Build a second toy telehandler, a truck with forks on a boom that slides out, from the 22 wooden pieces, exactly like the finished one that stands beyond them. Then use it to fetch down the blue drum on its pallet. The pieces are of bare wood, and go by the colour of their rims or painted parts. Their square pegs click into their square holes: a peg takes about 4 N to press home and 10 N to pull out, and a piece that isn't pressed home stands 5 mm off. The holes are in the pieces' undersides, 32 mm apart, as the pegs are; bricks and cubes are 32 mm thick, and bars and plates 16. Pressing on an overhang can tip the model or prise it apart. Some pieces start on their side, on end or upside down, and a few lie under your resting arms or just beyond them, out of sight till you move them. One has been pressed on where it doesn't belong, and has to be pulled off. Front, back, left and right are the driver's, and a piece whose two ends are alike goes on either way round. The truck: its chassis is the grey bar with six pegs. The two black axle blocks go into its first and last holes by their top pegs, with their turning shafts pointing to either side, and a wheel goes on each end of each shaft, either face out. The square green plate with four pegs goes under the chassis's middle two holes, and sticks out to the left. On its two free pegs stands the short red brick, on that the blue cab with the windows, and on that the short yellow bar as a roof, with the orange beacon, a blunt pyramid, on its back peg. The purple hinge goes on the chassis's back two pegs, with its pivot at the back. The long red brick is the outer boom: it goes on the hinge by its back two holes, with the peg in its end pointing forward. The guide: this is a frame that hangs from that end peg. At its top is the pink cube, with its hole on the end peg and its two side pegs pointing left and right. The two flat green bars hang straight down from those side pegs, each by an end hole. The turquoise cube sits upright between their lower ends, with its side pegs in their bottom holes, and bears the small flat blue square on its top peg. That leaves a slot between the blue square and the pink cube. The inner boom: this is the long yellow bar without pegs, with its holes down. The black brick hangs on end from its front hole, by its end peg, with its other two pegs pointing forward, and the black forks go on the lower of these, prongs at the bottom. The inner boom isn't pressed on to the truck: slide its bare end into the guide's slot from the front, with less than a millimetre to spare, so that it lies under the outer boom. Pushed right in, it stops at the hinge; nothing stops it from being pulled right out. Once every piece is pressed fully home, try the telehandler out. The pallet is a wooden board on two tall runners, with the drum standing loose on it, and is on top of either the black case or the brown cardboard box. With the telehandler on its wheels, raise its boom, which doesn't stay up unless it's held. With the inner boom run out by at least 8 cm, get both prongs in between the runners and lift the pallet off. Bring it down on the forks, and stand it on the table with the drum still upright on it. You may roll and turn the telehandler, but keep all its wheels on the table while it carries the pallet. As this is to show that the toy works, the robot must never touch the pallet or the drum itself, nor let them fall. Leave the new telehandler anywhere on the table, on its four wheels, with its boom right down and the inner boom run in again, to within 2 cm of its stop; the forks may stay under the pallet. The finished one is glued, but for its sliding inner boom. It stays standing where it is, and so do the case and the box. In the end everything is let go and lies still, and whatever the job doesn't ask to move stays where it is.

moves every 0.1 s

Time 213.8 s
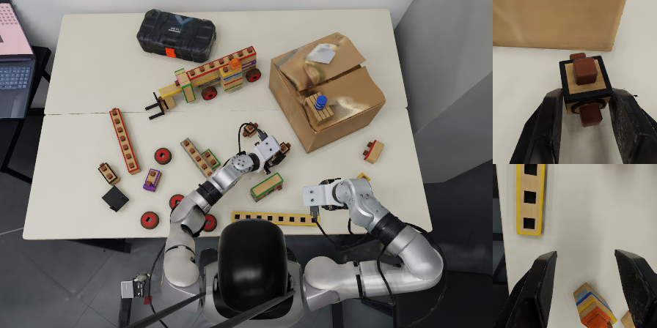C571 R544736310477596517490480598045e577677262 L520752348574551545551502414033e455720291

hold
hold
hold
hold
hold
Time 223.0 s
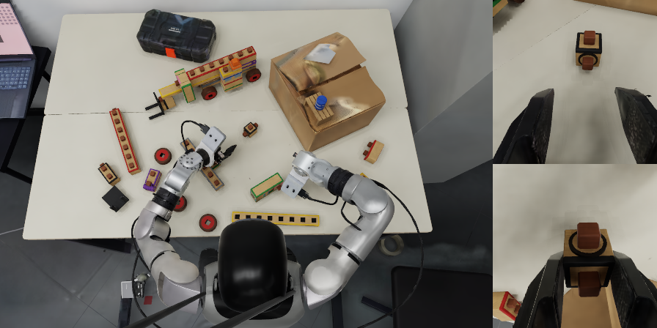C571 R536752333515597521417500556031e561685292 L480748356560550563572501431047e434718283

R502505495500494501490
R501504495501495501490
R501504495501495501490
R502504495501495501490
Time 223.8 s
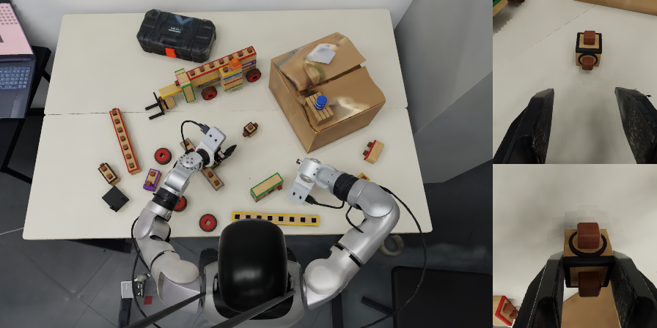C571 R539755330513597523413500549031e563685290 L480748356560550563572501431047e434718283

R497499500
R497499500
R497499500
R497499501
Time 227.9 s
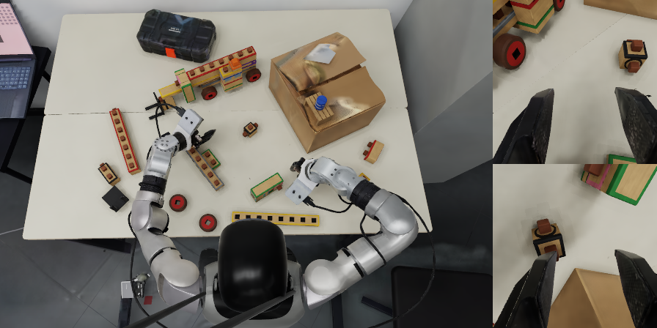C571 R529742327477594525423466555045e570681281 L465741365560550563572500431047e434710288

R477484494499505524500 L500498501
R477484494499506524500
R477484494498507524500
R478484495498508524500
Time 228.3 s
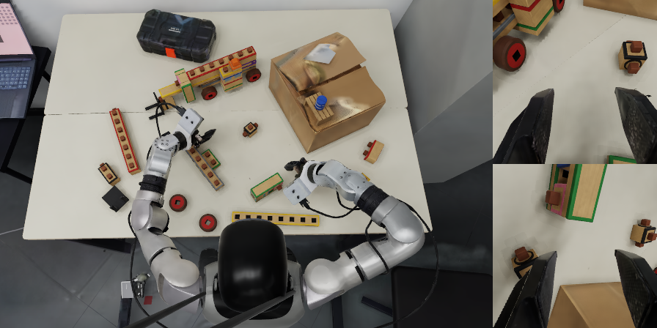C571 R522737326455585528439448560045e573681277 L465740365560550562572500430047e434710288

R478486495497509524500
R479486495497510523500
R479487495497510522500
R480487496497511522500
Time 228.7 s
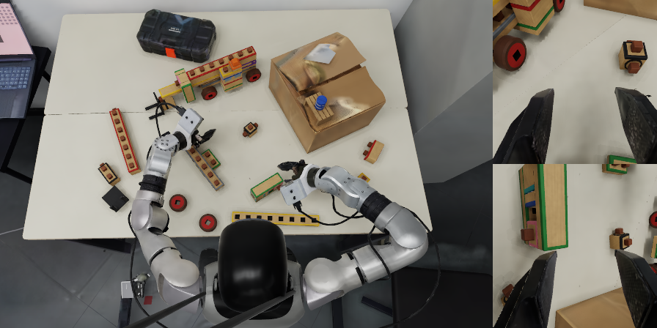C571 R516733324438572532461437567045e574681275 L465740365560550563572500431047e434710288

R480489496496512521510
R481490497495513521510
R481492497494514520506
R482493497494515519500
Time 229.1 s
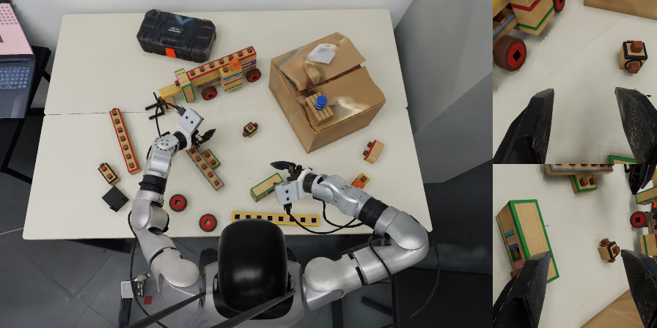C571 R510730323428558539487434574055e575683274 L465740365560550563572500431047e434710288

R482494497493516518500e501510500
R481496497492516518500e501512503
R481496498492516517500
R480494499493516516500
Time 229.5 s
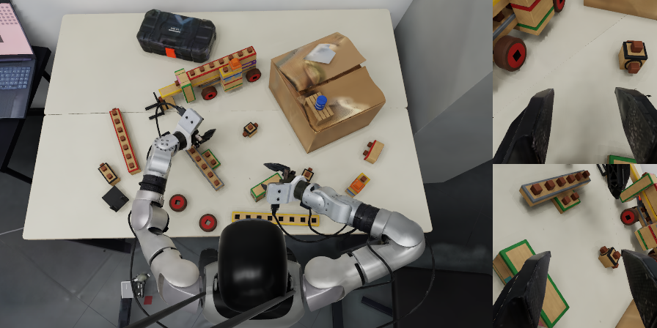C571 R503729323426546549514440579055e574686276 L465740365560550563572500431047e434710288

R482500498490517514500
R482503498489518513500
R482506498488518511500
R483508498487518510500
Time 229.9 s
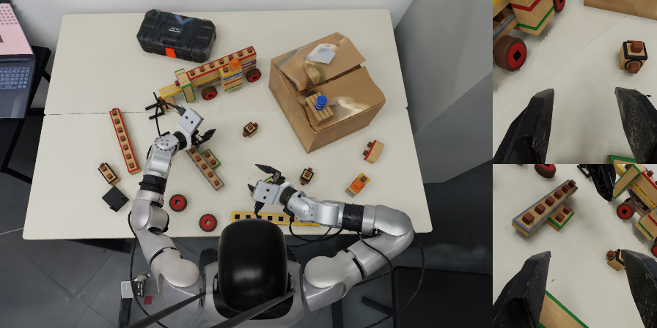C571 R496729322430541558538453579055e571691282 L465740365560550563572500431047e434710288

R483510498486518509500
R483512499485519508500
R481514500484518506500
R482516502483518504500
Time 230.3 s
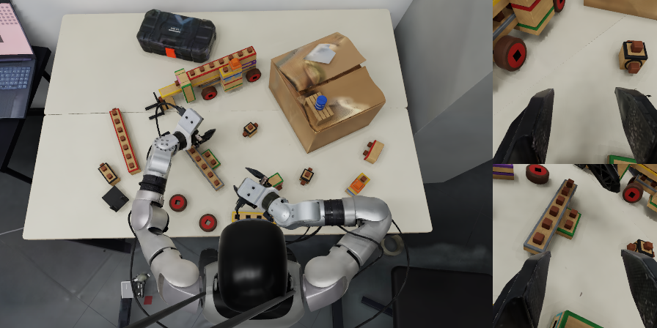C571 R488733322438545565558471576055e562699290 L465740365560550563572500431047e434710288

R481518504482518503500
R479519505482517502500
R478521506482516501500
R479521507483514500500
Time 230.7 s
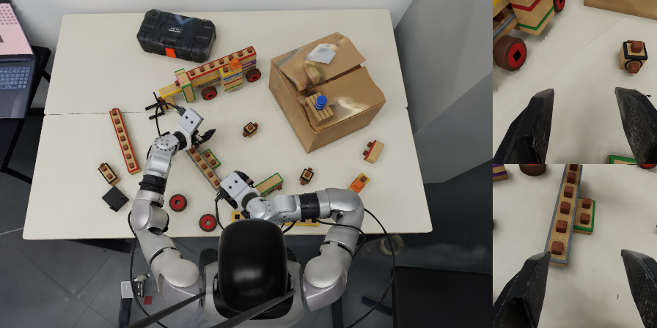C571 R479740322449557564571487569055e550705296 L465740365560550563572500431047e434710288

R485516506487511500500
R488513506490508500500e481514500
R489511505492505500500e484514498
R489511503493504500500
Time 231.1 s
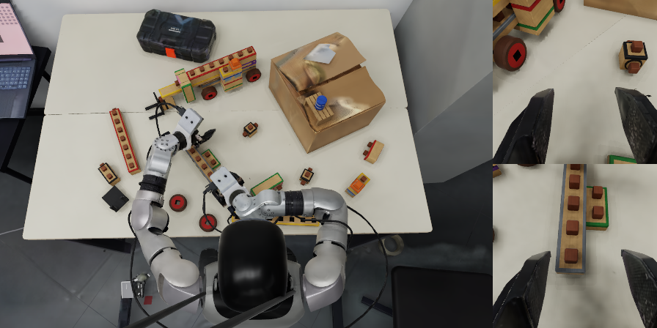C571 R474745324455565561577494564055e542710297 L465740365560550563572500431047e434710288

R492508504494503500500
R493507501494502500500
R494506500495502500500
R492505499496502501500e491509497
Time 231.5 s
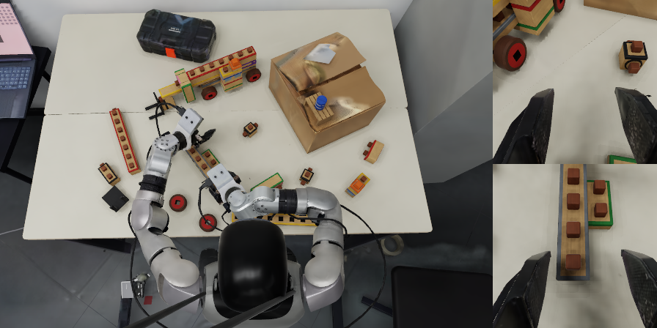C571 R472749325458569559579496561055e538711297 L465740365560550563572500431047e434710288

R492505499496502501500e491511496
R493504501496501501500
R496500503
R497500501
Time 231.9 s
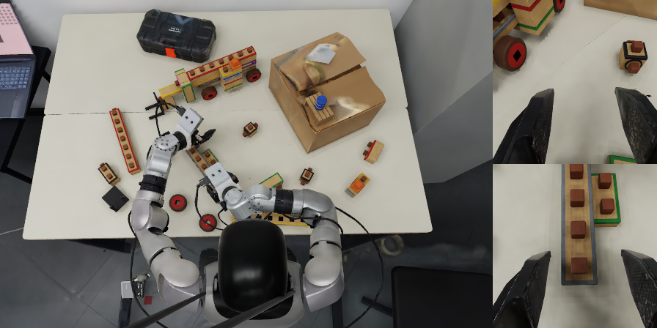C571 R471751325459571557580499560055e536713296 L465740365560550563572500431047e434710288

R496498499e497504498
R497497499
R498497499
R498497499
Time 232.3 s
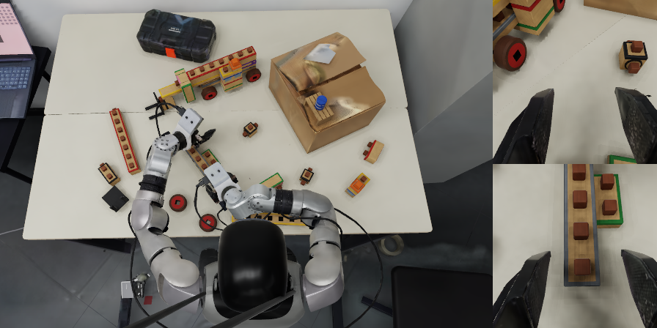C571 R470751325458571556580499560055e536714296 L465740365560550563572500431047e434710288

R498498498
R498498499
hold
hold
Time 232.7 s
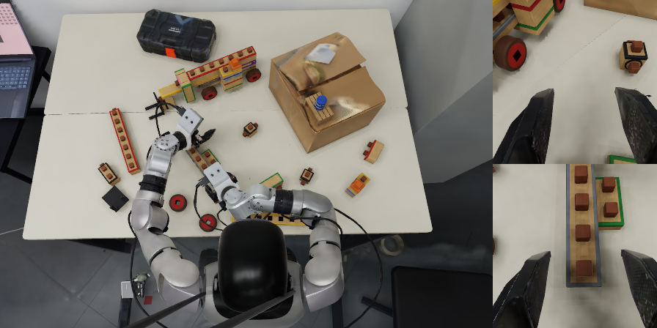C571 R470750325457571556580500560055e536714296 L465740365560550563572500431047e434710288

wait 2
R496506504
R492511509
R492515513
R494515514
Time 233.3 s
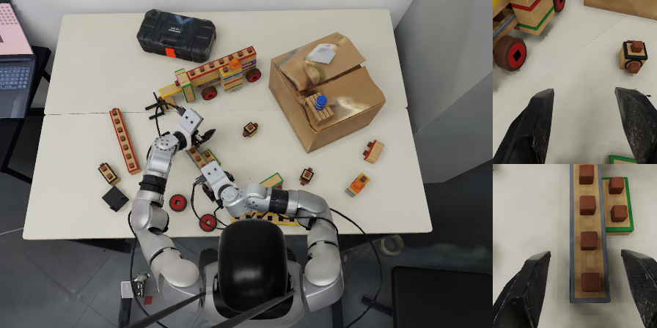C571 R467753327457571556580501561055e533715295 L465740365560550563572500431047e434710288

R496512512
R496509510
R497506508
R498505506
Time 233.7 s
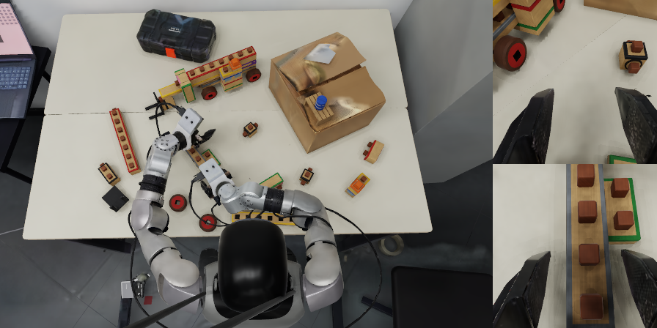C571 R465757330457571556580500560055e530715295 L465740365560550563572500431047e434710288

R500503504501500499460
R500501502501500499460
R500500502501500500460
R500499501501500500469
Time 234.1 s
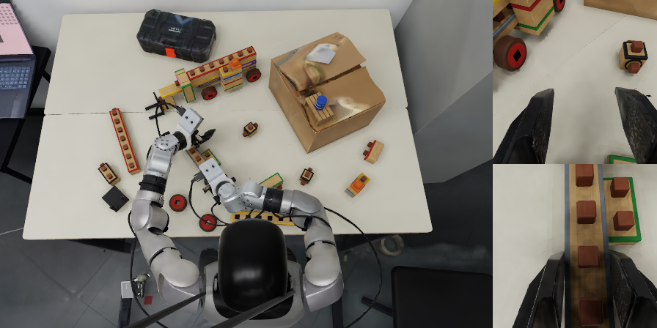C571 R465757330458571556580500560031e530715295 L465740365560550563572500431047e434710288

R500499501501500500469
R500499501500500500469
R500495500 L487493499
R501490499 L474486499
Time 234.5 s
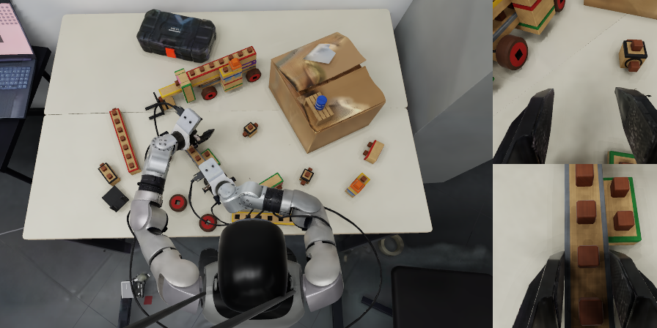C571 R465757331458571557580499561031e530714295 L462739365560550562572501430047e434709288

R501488497 L467483500
R500490498 L478488500
R496486496499502501490e495502499 L489496499
R493482495500503500490e491503498 L497500499
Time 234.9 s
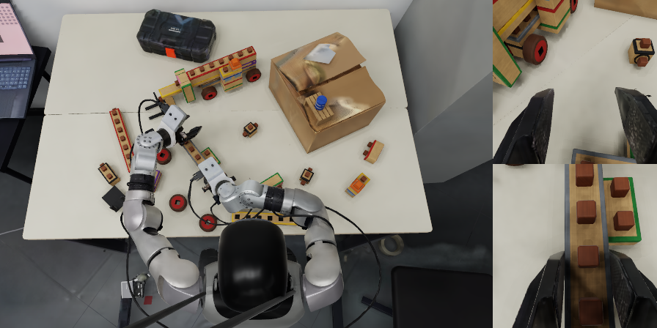C571 R465752330458571557580499560031e530714296 L455735365560550563572500431047e432706288

R493482496500503501490
R492492496499504500490
R491500496499505500490
R490503496498505501490
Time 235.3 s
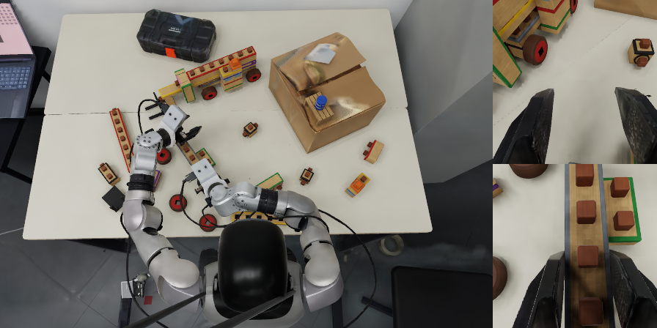C571 R461750328460571559583499556031e526715295 L455735365560550563572501430047e432706288

R494503498499505500490
R495505498499504500490
R494505497499503500490
R494505498500504499490
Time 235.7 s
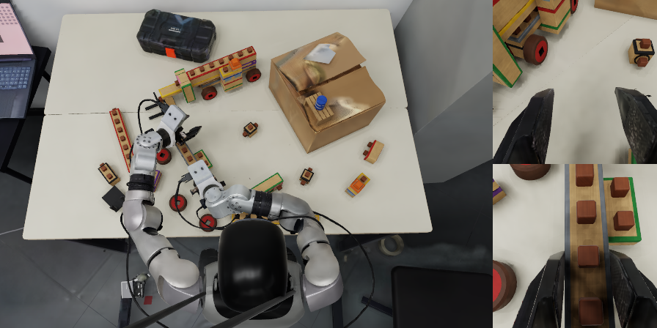C571 R459751327462571560585500553031e523715294 L455735365560550563572501431047e432706288

R495504498500503499490
R498503500
R501502501
Re499504497
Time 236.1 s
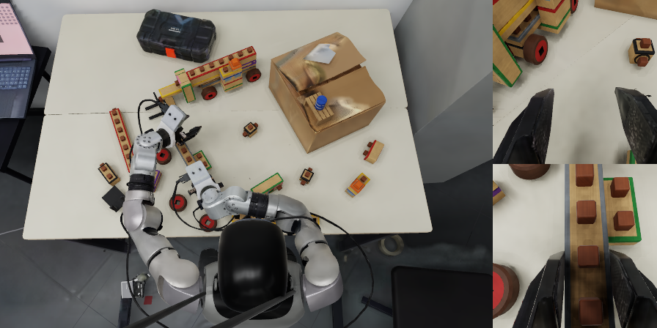C571 R458752327465571560586500551031e521716293 L455735365560550563572500431047e432706288

hold
hold
hold
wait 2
R500504500
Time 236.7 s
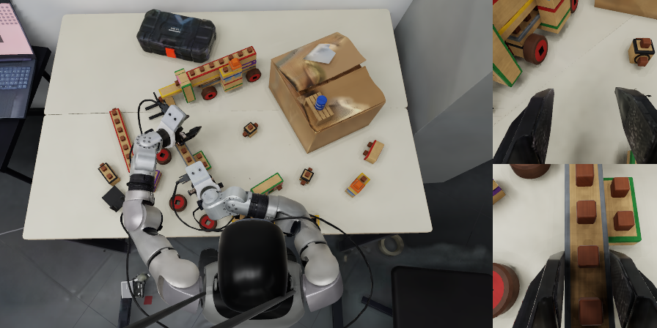C571 R458752327465571561586500551031e521717292 L455735365560550563572500431047e432706288

R500508500
R500511499
R499511498
R499510499
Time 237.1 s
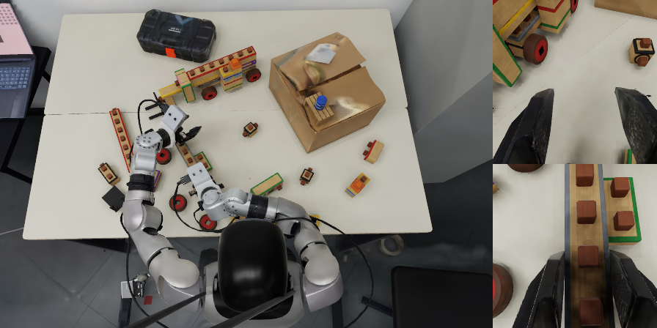C571 R458755327465571561586499550031e521718291 L455735365560550563572500431047e432706288

R499509499
R500509499
R500506498
R499504498
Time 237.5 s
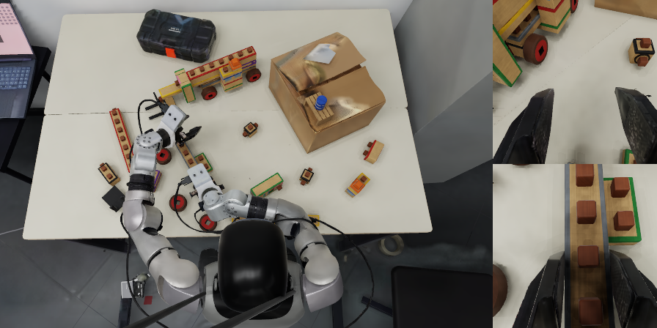C571 R458757327465571561586499550031e521718291 L455735365560550563572500431047e432706288

R499502499
R499502499
R500502499
R500501499
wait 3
R500501499500500500516
